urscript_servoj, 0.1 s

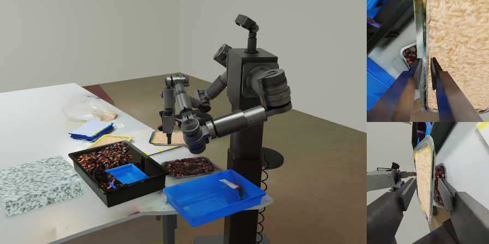R joints 125 -66 -112 -97 85 74 44, 408 -86 177, 17 89 -42, -7 -42 -91, 33. L joints 18 90 -22 -92 -72 111 -75, 416 121 159, -1 -1 -100, -17 -98 1, 12. Camera 528 1773 863, -10 -93 -34, -99 11 0
servoj([2.1796, -1.1530, -1.9595, -1.6957, 1.4870, 1.2911, 0.7602]) # right
rq_move(151) # right
servoj([0.3143, 1.5647, -0.3841, -1.6078, -1.2574, 1.9334, -1.3133]) # left
rq_move(218) # left

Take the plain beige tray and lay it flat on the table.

servoj([2.1127, -1.1895, -1.9966, -1.7525, 1.4196, 1.2407, 0.7875]) # right
rq_move(255) # left
